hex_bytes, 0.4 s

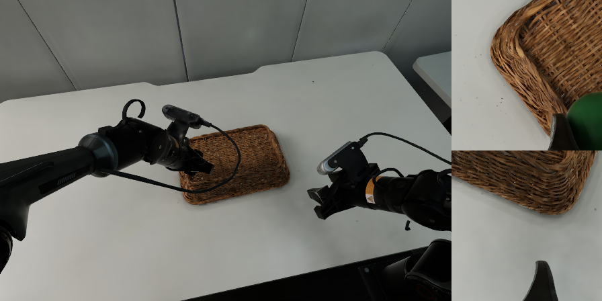R 214 530 248, -33 82 47, 81 0 58, 57. L -91 542 319, 17 91 37, 91 -1 -42, 44. Camera 663, 0 84 54, 100 0 0

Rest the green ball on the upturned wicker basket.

8008008008008008006F09FF9C290C79D7CD8DDAC5
